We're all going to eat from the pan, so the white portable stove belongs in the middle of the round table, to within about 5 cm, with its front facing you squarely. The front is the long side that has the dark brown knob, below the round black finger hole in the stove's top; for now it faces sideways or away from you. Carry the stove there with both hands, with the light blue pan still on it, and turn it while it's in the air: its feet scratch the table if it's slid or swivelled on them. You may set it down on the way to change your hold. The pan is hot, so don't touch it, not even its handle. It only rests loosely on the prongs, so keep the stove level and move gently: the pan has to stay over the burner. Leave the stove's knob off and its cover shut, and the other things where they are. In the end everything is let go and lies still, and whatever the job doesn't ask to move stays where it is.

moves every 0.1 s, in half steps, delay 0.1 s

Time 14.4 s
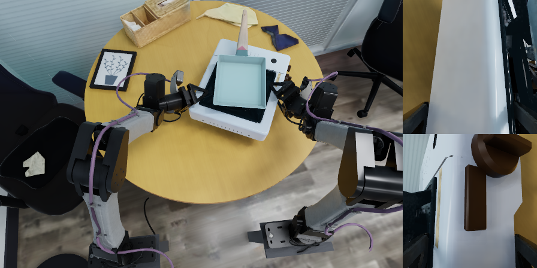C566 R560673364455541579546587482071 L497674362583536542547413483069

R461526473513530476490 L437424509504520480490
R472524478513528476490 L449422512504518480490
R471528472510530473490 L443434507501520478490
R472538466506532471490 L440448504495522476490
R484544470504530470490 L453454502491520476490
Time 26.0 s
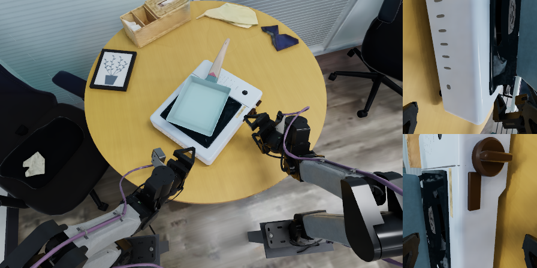C566 R540681336445550567540586469089 L489680307545547576531412536089

R497508495495494503500 L503506505505484497500
R499510496495494503500 L499506506504486499500
R499510496495496503500 L494502509506488499500
R498508498 L492500511506490499500
R496504497 L494500509506492499500
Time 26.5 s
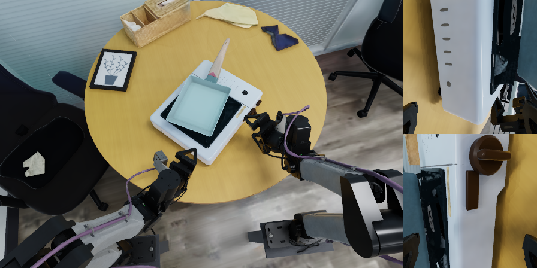C566 R540682335443550565540586469089 L490681307542546578528411537089

L494502507504494501500
L495504505504496501500
L495504505
L495504503
L496504499
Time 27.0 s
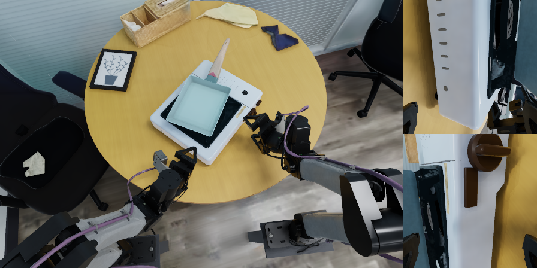C566 R540682335442550565540586468089 L490681308541544580526411536089

L496504499
L496504499
L498502500
L498504498
hold
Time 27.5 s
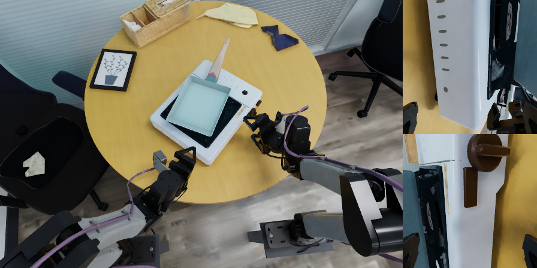C566 R540682335442550565540586468089 L490681308541544580526410536089

hold
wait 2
R494506507 L501508504
R487512516 L504516509
R481512523 L510516519
R476506526 L517506528
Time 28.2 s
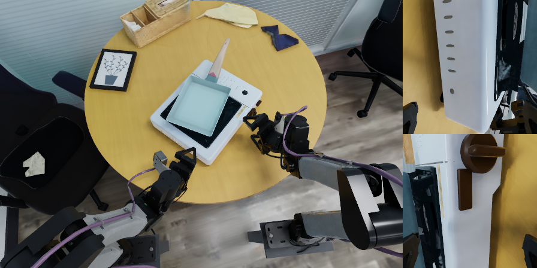C566 R539684336443552564540585467089 L490684308540546579529412537089

R476498526508502500500 L522492533505502495500
R479498524508502500500 L527482536508502491500
R486498518506502501500 L522480529508502491500
R491494512 L516482520508502493500
R494492507 L511480515506500493500
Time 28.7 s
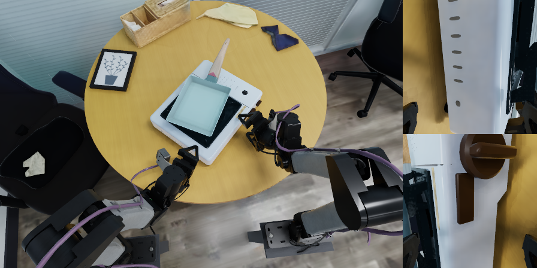C566 R536686340443551564540586467089 L491687311539547579530412538089

R495492505 L512480513505500495500
R495494503 L510484512505500495500
R495494503 L510484512505500495500
R496496501 L508486510
R496498501 L505492507
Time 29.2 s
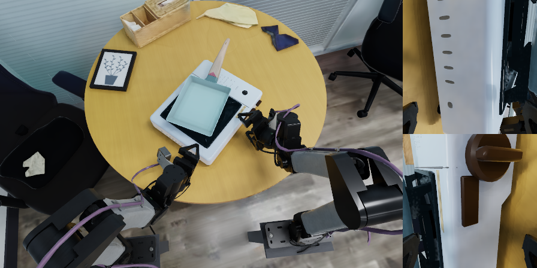C566 R536685340443550565539586468089 L492685312540545580528411536089

R493502503 L505500507
R491506506 L506508511
R485512513 L511512517
R484512517 L512512521
R489508514 L509504516
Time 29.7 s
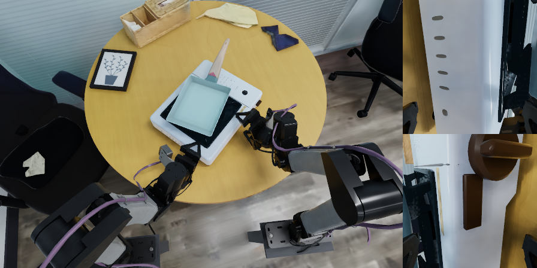C566 R533687342442550565539586468089 L494687315540545580528411536089

R491506514 L509504514
R491504514 L510502512
R491506512 L510506512
R490506510 L508506512
R492508511 L506508511
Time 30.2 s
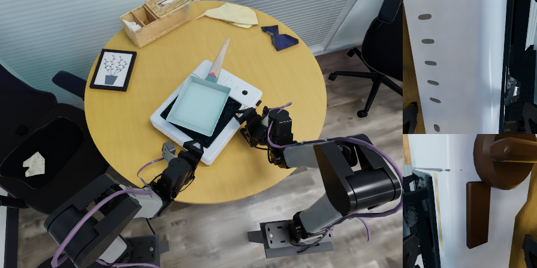C566 R531688344443550565539587469089 L496687318540544580527411535089

R492506509 L504506509
R494506507 L503504507
R497504504 L503504505
R497504504 L504504503
R500504502 L502504500
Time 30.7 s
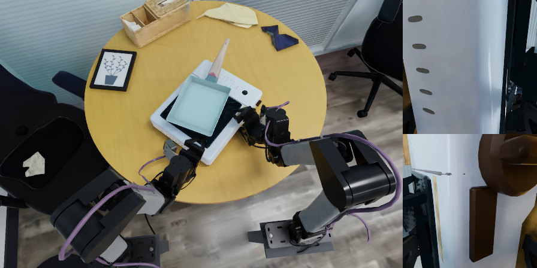C566 R530688346443549565539587469089 L496688320541544580527410535089

R500506500498500498488 L500504498498500502488
R500508498498500498488 L498506498498500502488
R500508498498500498460 L498506498498500502460
R500506498498500500460 L500502498500500500460
R500502500500498500460 L502496500502500498460
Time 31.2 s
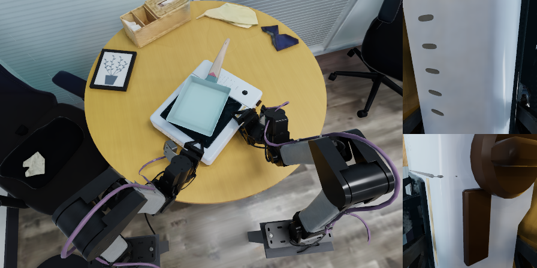C566 R530689346444550565540586468072 L496689319540546579528411537071

R498500498500498500460 L502496500502500498460
R498500500500498500460 L502496502502500498460
L502496500
L502496500
L502496500
L502496502
L502496502
L502496500
L502496502
L502496502
R498476508508498502490 L499480504504500499490
R497450514516498503490 L497466505508498502490
R494424521522498505490 L496452507509498504490
R492400527527498506490 L494438511511498506490
R492402527529498506490 L494442511513498507490
